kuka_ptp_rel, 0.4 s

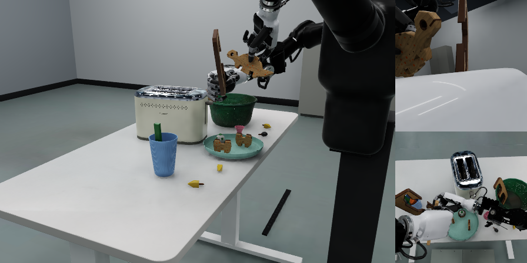R joints 74 -18 -8 82 -20 -4 21, 348 125 203, -40 86 31, 87 47 -15, 10, tips -45 126 182, -48 161 201, -49 123 148, -68 130 137, -88 137 128. L joints -141 53 22 -124 107 -19 -31, 270 105 266, 22 31 -92, -5 -94 -33, 10, tips 37 118 189, 39 166 199, 43 125 148, 65 130 141, 85 134 133. Camera -102 1095 403, 46 -83 -31, -88 -48 0

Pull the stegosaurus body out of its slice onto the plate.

R: PTP_REL {A1 -5.54, A2 -3.27, A3 7.97, A4 4.70, A5 16.74, A6 3.76, A7 -0.09}
R: GRIP(0.0)
L: PTP_REL {A1 -1.49, A2 2.81, A3 -0.30, A4 -0.11, A5 -0.09, A6 0.00, A7 -1.99}
L: GRIP(0.0)
